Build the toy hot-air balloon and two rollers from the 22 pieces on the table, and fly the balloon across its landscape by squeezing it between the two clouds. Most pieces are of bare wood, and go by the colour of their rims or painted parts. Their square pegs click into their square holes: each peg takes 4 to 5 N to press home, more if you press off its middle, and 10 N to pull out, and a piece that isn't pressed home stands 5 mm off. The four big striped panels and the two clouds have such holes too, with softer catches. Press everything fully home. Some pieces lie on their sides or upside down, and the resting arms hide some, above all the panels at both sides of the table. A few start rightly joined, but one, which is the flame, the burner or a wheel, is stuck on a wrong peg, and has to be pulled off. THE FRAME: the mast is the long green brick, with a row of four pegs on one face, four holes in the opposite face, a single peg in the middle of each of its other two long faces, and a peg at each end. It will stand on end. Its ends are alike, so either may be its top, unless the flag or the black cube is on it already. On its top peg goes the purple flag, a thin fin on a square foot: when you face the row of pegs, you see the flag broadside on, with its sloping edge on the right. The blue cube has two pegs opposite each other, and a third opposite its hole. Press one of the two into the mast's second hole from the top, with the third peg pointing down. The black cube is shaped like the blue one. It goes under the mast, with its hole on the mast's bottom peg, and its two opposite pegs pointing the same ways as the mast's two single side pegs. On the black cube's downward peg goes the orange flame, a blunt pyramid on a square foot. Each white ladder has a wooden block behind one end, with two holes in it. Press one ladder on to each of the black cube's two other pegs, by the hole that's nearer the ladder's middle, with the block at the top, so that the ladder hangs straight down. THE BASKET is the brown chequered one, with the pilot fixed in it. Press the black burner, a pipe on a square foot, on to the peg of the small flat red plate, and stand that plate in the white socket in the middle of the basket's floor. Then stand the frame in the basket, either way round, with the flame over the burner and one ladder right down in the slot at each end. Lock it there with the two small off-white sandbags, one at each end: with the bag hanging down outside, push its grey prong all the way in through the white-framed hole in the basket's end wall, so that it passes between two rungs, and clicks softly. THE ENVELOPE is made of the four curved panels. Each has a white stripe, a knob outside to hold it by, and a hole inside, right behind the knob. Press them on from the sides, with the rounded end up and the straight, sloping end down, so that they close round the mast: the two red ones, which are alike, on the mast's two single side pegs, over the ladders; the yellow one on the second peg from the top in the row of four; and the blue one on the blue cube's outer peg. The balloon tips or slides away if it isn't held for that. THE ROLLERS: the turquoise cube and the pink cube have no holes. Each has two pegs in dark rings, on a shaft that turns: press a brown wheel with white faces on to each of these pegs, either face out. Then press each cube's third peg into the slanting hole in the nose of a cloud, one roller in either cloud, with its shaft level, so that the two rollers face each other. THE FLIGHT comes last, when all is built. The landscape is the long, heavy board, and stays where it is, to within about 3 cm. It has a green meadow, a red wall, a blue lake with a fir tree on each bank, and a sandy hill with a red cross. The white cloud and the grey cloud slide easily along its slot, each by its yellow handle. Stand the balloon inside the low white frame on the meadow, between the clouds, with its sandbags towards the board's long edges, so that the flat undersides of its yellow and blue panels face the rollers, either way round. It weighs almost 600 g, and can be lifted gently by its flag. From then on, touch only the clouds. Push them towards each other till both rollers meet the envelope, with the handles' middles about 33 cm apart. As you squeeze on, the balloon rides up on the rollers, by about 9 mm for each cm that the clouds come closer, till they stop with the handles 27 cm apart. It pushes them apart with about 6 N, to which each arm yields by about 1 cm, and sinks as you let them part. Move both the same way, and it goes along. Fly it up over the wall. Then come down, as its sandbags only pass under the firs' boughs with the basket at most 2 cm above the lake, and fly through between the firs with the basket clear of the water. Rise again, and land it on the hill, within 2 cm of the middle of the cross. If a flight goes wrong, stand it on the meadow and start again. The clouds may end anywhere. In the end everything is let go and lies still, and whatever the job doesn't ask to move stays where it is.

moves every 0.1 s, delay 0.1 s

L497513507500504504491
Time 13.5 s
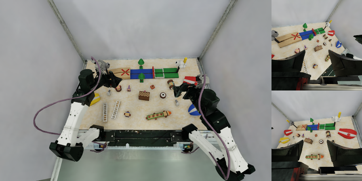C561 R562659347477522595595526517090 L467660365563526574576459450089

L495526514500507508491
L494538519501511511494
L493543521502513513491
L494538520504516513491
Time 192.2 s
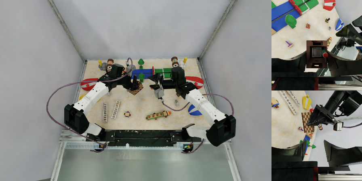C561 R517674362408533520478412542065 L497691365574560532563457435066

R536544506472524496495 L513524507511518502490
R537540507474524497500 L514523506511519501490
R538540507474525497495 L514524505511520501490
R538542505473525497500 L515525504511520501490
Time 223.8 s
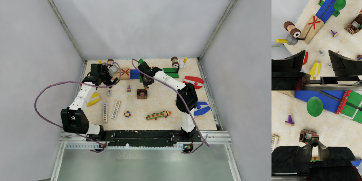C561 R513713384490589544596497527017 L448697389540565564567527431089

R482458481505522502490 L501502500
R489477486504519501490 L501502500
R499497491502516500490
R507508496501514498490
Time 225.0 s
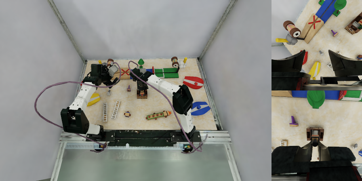C561 R507717377501589546600497504017 L448698389540565564568526431089

R501490505505502501490
R502488504504502501490
R502488503503502500490
R502487502503501500490
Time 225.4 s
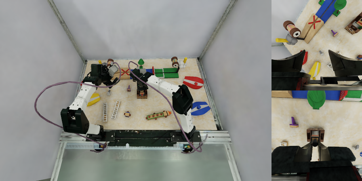C561 R507717377501588547600498503017 L448698389540565564568526431089

R502487502503501500490
R502487502503501500490
R502487502503501500490
R502487502503501500490
R502487502503501500490
R502487502503501501490
R501488501
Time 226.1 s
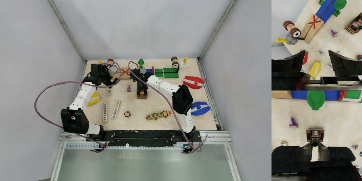C561 R507717378502588548600497503017 L448698389540565564568526431089

R500488501
R500488501
R500488501
R500488500
R500488501
R500489501
R500489500
R500488500
R500489500
R500489500
R500489500
R500489500
R500489500
R500489500
R500490500
R500492500
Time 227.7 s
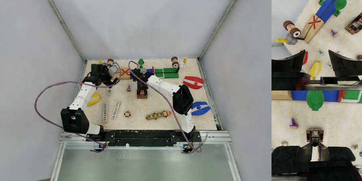C561 R507715378501587549600498502017 L448698389540565564568526431089

R500496500
hold
hold
hold
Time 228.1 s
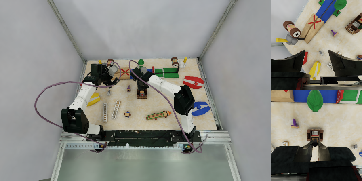C561 R508714378501587550600498502017 L448698389540565564568526431089

hold
R499504500
R499507500
R499508500
R499508501
R499508501
R499508501
R499508501
R499508501
R499508500
R500507499
R500506499
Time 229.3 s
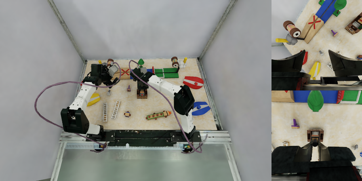C561 R507715378500587550600498502017 L448698389540565564568526431089

R500505500
R500505499
R501505499
R501505499
R501505499
R501505499
R500505499
R500505499
R500504500
R500504499
R500504499
R500504499
R500504499
R500504499
R500504500
R500503500
R500503500
R500503500
R500503500
R500503500
R500503500
R500502500
R500502500
R500503500
R500502500
R500510500
R500517500
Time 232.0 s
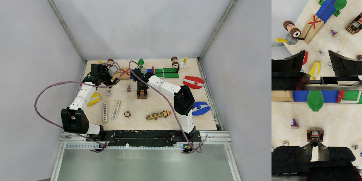C561 R507715378500587550600498502017 L448698389540565564568526431090

R500517500
R500517501
R498515503
R499517503
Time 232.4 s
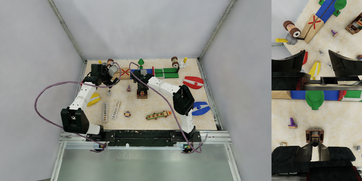C561 R508720377501587550600498502017 L448698389540565564568526431090

R499513502
R499512502
R499511502
R500512502
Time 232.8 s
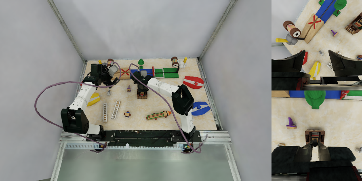C561 R507723377500587550600498502017 L448698389540565564568526431090

R500514502
R501514502
R501511502
R501508502
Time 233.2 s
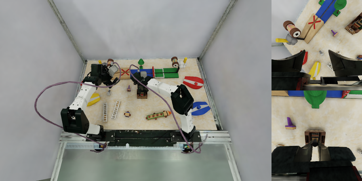C561 R507726377500587550600498502017 L448698389540565564568526431090

R500505502
R501505502
R501504501
R502504501
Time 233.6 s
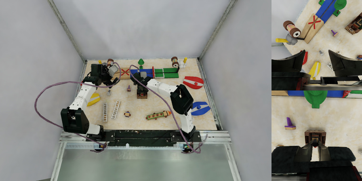C561 R507726378500586550600499502017 L448698389540565564568526431090

R502503501
R502503501
R502503501
R502503501
R502503501
R502503500
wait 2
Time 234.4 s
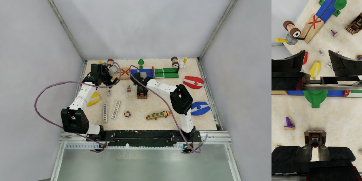C561 R507727378501587550600498502017 L448698389540565564568526431090

hold
R501501500
R501502500
R501504500
R501504500
R501504501
R500504501
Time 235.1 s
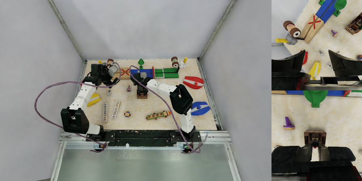C561 R507728378501587550600498502017 L448698389540565564568526431090

R500503501
R501503500
R501502500
R501502500
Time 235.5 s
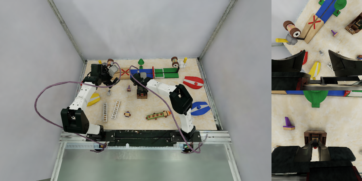C561 R507728378501587550600498502017 L448698389540565564568526431090

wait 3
R501502500
R501502500
R500502500
hold
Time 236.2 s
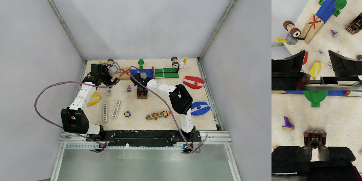C561 R507729378501587550600498503017 L448698389540565564568526431090

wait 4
R500501500
hold
hold
R500502500
hold
hold
hold
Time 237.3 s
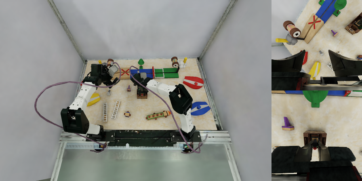C561 R507729378501587550600498503017 L448698389540565564568526431090

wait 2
R500501499
R500502499
R500502500
R500502500
hold
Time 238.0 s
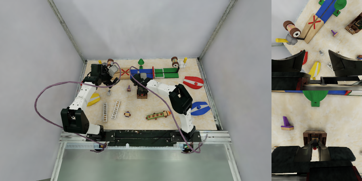C561 R507730378500587550600498503017 L448698389540565564568526431090

R500502500
hold
hold
hold
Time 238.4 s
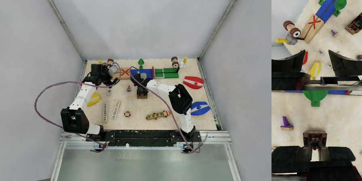C561 R507730378500587550600498503017 L448698389540565564568526431090

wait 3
R500501500
hold
R500502500
R500503500
R500503500
R500502500
R500502500
R500502500
R500502500
R500502500
R500502500
R500502500
R500502500
R500502499
R500502500
R500502499
R500502499
hold
R500502499500501500524
R500502499500501500524
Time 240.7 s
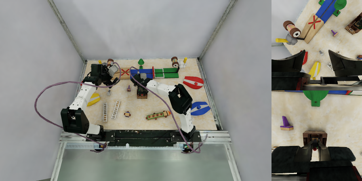C561 R507731378500587550600498503018 L448698389540565564568526431090

R500502499500501500522
R499498500
R499498500
R499498500
R499497500
R499497500
R499497500
R499498500
R499498500
R499498500
R499498500
R499498500
R500498500
R500498501
R500498501
R500498501
R500498501
R500485500
R499473500
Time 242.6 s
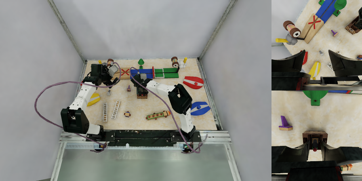C561 R508732378500587549600498502039 L448698389540565564568526431090

R499461500
R499452502
R502452500499493498500
R505454497497486496500
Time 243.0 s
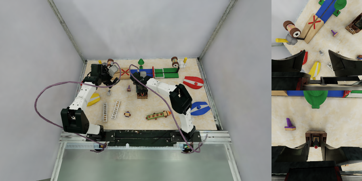C561 R507724379501587549600498501040 L448698389540565564568526431090

R507461487496478494500
R507468477495473493500
R510476471494472493505 L504509511495495500489
R510478469495471495505 L508519522490490500489
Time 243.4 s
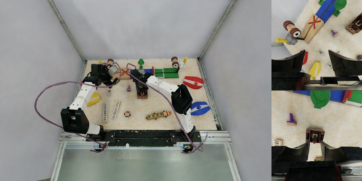C561 R508719376499590544598491519041 L448698389539566564568526431087

R509481473496477497500 L507519523490489500492
R508485471496476497500 L508520527489485500487
R505487471496475497500 L505518527489482500487
R504488474497478497500 L504508525492483500491
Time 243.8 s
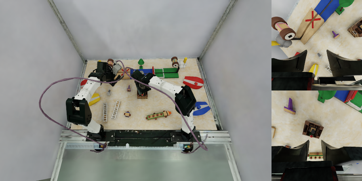C561 R510718370496592539592488538044 L452707396533574559574518435067

R504487473497477497500 L508515525490482500488
R505486472497476497500 L509520521487480500488
R506487475497479498500 L508514519489483500492
R506487473497478498506 L513519516488482500487
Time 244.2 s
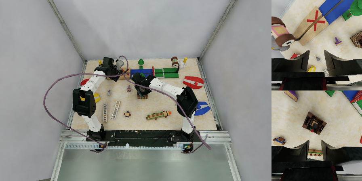C561 R511719364494594534583486554044 L456713405525580555582513445055

R506488472496476498506 L517521511486481501488
R506488475497479498500 L515514510489483501491
R506488473496478498500 L521517507487482501487
R507489472496476498500 L523520500485480501488
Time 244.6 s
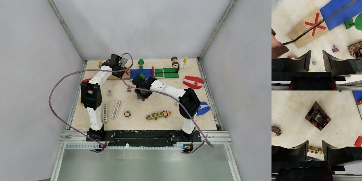C561 R513719359493595529573485567050 L463720409519585548589507454039

R507489474496479498500 L518513500488483501492
R507490471496477498500 L523511490486482502500
R507490470495476497500 L525508478483480502500
R507491474496480498500 L518501482487482502500
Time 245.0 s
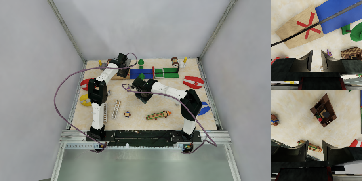C561 R514719353492597524559485579050 L472724410512591540594502467031

R508491473495478498505 L515496471486482502500
R509491472495477498505 L507492459483480503500
R508491475496480498500 L502489465486483504500
R508491471495477498500 L501497468486482504500
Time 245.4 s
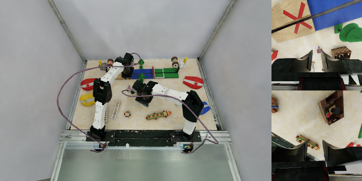C561 R516720347494598518545486588054 L479721402508595531598498480031

R509491469495475497500 L499510466484482504500
R512493465493472496500 L499525472487486504500
R513493463493471495500 L498534481491490504500
R513493463492470495500 L496528488494494503500
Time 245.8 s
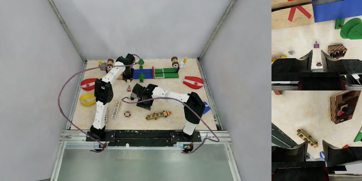C561 R517720340495599513525489596054 L480725395503598521600498492031

R514494463492470495500 L496517495497496503500
R514496464492470495500 L497506500500497502500
R514498464492470495500 L497503500500498502500
R512505471492473496500 L496503498499498502500
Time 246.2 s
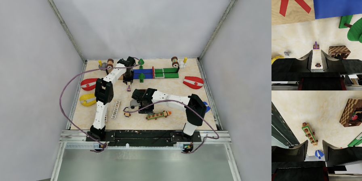C561 R518721331499600507499493600054 L480729395503598520600498494031

R510509477493476496500 L496504497499498502500
R508509484494481498500 L495504497498498503500
R505509489495487500500 L495504496498498503500
R503510491496491501500 L495503496498498503500
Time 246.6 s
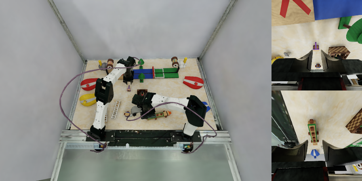C561 R521725327504600502483498598054 L480729395503598520600498494031

R501510493496493502500 L495503496498498503500
R500509493497495502500 L495503496498498503500
R499509494497495502500 L495503496498498503500
R500510494497496501500 L495503496498498503500
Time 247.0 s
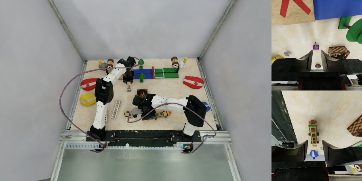C561 R521728327503600502481498598054 L480729395503598520600498494031

R501511493497496501500 L495503496498498503500
R501509493496496501500 L495503496498499503500
R501506493496496501500 L496503497
R500503494496496501500 L497502497
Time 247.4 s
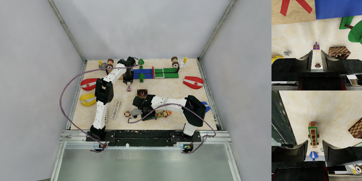C561 R521730327503600502480498598054 L479729395501598519600500495031

R501502494497497500500 L498501498
R502502493496497500500 L498501498
R502501493497497500500 L498501498
R502501493497497500500 L498501498
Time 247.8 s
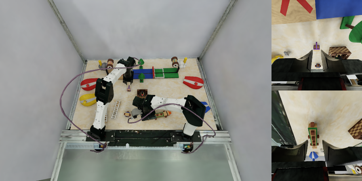C561 R521730327503600502480498598054 L479730395501598519600500495031

R502501493497497500500 L498501498
R502501493497497500500 L498501498
R502501493497497500500 L498501498
R502500493497497500500 L498501498
R502500494497497500500 L498501498
R502500494497497501500 L498501498
R501500495498497501500 L499501498
R501500496498498501500
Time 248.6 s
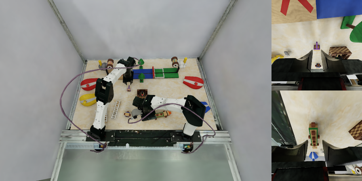C561 R521731326503600501479500598054 L479730394500598519600501495031

R500498497
R500498497
R500498497
R500498497
R500498497
R500498497
R500498498
R500497498
